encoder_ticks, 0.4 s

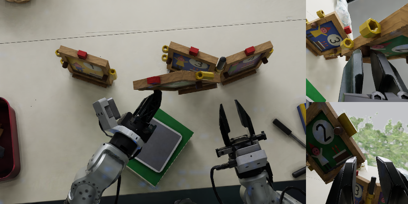R joints -5 -71 39 -32 27 -32 -42, 276 -139 221, 91 26 33, 21 -96 16, 24. L joints -22 13 -12 -34 -96 20 43, 315 -4 192, 81 -58 -10, -15 -36 92, 12. Camera 85 14 946, 28 -2 -96, -6 -100 0
1993,1245,2497,1682,2352,1687,1572,24,1799,2194,1911,1658,955,2277,2541,12

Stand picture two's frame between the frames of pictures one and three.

2080,919,2461,1681,2753,1537,1814,25,1697,2184,1925,1653,994,2295,2838,0
